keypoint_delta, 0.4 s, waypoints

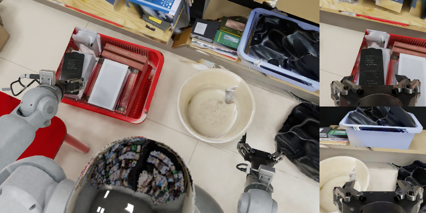R 324 1302 288, 23 59 78, 96 -1 -27, 97. L -310 1324 500, 5 81 58, 100 -1 -8, 97. Camera 1537, 0 96 29, 100 0 0

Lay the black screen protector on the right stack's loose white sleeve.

L497511531500512480500512482
